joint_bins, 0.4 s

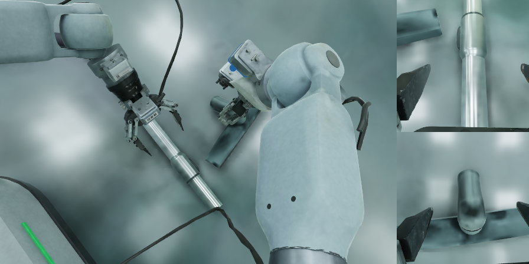R joints -18 78 -34 53 -14 -18 -60, 508 21 99, 0 34 -94, 99 14 6, 93. L joints 54 -59 6 -72 10 -6 59, 333 56 70, -3 -72 -70, -100 5 0, 94. Camera 266 -124 768, 19 21 -96, 74 -67 0

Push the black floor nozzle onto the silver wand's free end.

127 139 127 101 128 143 136 171 123 117 133 150 134 116 122 175
